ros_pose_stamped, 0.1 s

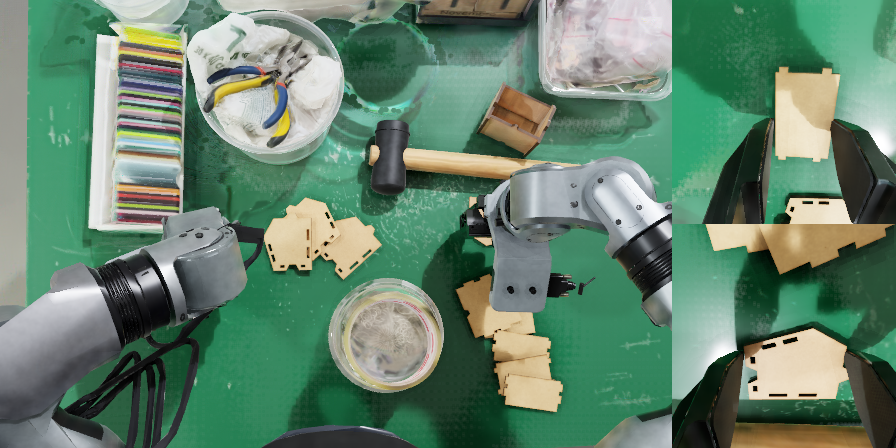R 277 -158 12, 2 0 -100, 8 100 0, 54. L 228 138 16, -6 12 -99, 97 24 -3, 32. Camera 162 12 742, 16 0 -99, -2 -100 0
right_pose: {position: {x: 0.2769, y: -0.1582, z: 0.0125}, orientation: {x: 0.039, y: 0.999, z: 0.002, w: 0.008}}
right_gripper: {position: 0.0541}
left_pose: {position: {x: 0.2278, y: 0.1381, z: 0.0155}, orientation: {x: -0.617, y: -0.784, z: -0.027, w: 0.059}}
left_gripper: {position: 0.0319}

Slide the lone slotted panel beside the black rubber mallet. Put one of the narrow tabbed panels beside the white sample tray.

right_pose: {position: {x: 0.2767, y: -0.1582, z: 0.0124}, orientation: {x: 0.039, y: 0.999, z: 0.001, w: 0.008}}
right_gripper: {position: 0.0389}
left_pose: {position: {x: 0.2286, y: 0.1405, z: 0.0133}, orientation: {x: -0.611, y: -0.789, z: -0.027, w: 0.059}}
left_gripper: {position: 0.0171}
